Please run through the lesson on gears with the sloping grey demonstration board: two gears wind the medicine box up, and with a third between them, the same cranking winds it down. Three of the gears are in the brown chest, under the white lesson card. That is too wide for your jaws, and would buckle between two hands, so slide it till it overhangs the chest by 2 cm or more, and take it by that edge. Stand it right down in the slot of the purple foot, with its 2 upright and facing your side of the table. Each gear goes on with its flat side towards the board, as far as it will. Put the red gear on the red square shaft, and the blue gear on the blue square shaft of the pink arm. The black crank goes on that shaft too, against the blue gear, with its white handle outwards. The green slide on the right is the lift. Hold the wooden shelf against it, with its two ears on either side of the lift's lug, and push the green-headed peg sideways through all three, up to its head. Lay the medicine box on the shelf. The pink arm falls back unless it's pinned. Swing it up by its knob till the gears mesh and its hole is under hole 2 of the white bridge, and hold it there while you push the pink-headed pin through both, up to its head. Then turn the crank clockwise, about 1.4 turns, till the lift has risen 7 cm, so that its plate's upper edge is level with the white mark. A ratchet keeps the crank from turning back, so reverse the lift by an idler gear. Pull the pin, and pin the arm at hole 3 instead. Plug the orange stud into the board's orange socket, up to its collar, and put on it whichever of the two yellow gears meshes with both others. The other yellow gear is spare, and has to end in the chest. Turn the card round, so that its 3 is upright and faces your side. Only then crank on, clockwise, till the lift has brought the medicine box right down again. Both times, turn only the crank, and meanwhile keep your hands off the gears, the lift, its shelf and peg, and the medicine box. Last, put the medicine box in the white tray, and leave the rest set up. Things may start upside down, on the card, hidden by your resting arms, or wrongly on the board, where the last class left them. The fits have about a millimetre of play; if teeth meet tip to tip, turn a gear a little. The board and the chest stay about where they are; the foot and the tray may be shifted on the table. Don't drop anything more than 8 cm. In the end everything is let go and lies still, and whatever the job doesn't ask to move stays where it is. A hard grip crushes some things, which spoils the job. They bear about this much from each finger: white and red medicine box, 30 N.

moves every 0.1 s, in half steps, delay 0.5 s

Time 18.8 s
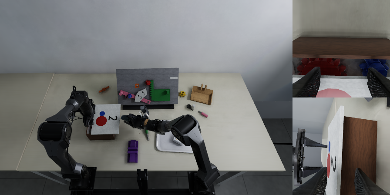C556 R462737368410524536527596501039 L416738369499600500498500600064

R459506511498502498500 L466462498
R457510511 L464458496
R463512510498504498500 L468458498
R475510510498506498500 L480470497
R485508509498506498500 L488480499
R495506508 L494488498
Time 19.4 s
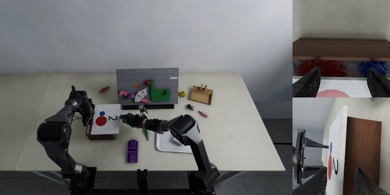C556 R457736369409523535526597503039 L413736369500600500498500600064

R499504508 L496490500
R502504506 L496490500
R502504506 L496490500
R502506506 L496492500
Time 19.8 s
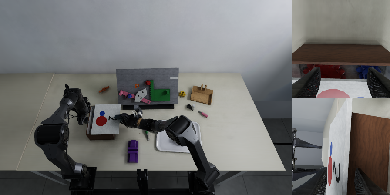C556 R452737369410523536526597502039 L410733369500600500498500600064

R502506506 L498494500
R502504504
hold
hold
